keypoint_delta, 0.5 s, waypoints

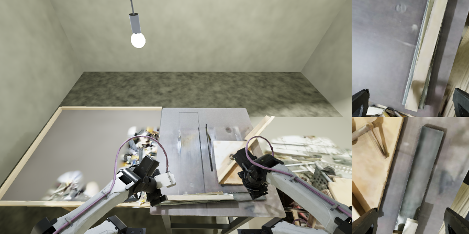R 331 751 264, 21 97 9, 30 2 -95, 64. L -63 755 253, 47 88 12, 29 -2 -96, 83. Camera 869, 0 73 68, 100 1 0

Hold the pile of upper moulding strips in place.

R501555502514504478473499480 L553548499489494475541491475
